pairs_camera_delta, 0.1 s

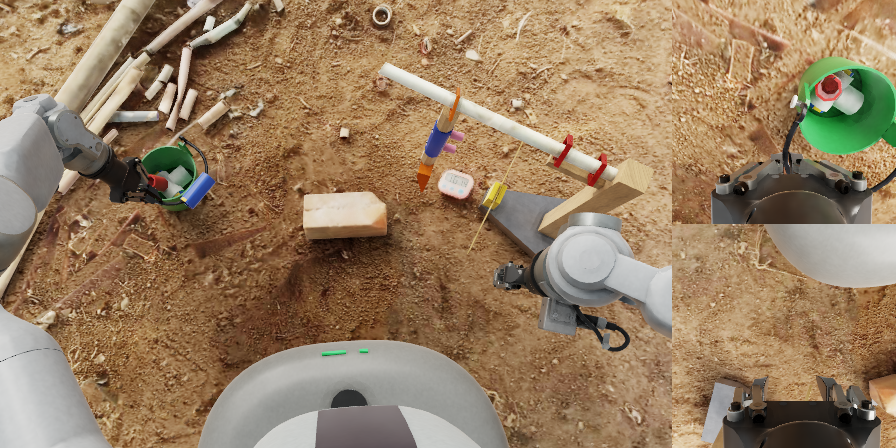R 297 103 957, 1 19 98, -98 -18 5, 54. L -354 -45 1156, 34 36 87, 21 -93 30, 6. Camera 1255, 0 -26 -97

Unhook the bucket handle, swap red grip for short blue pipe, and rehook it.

R: position x=+0 y=+0 z=+0 rotation rx=+0.0 ry=+0.1 rz=+0.0 grip=+1 | L: position x=-1 y=+2 z=+7 rotation rx=+0.0 ry=-0.1 rz=+0.0 grip=-6
